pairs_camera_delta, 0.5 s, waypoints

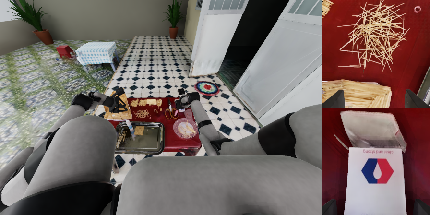R 146 -13 794, -13 16 98, 98 -15 15, 54. L -231 0 648, 60 31 74, 44 65 -63, 44. Base. Camera 580, 0 -69 -72

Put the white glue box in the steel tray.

R: position x=-2 y=-2 z=+0 rotation rx=+0.1 ry=-0.2 rz=+0.3 grip=-10 | L: position x=+0 y=+0 z=+5 rotation rx=+0.1 ry=+0.0 rz=+0.0 grip=+1 | base forward=+0 left=+0 turn_left=+0.0
